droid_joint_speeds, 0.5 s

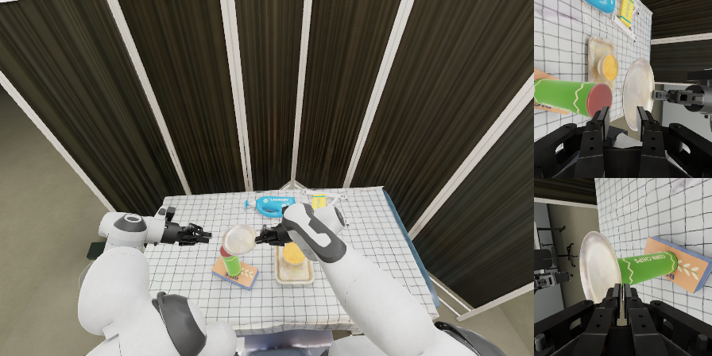R joints 3 -27 24 -151 80 128 -64, 366 74 315, 10 79 -61, -8 -60 -79, 4. L joints 29 -21 7 -143 -48 89 -2, 364 277 340, 14 -84 -52, 4 -52 85, 30. Camera -84 26 1127, 69 2 -72, 0 -100 -2

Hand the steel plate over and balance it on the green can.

[0.00, 0.00, 0.00, 0.00, 0.00, 0.00, 0.00, 1.00, 0.03, -0.01, -0.02, 0.00, 0.00, 0.00, -0.01, 0.65]
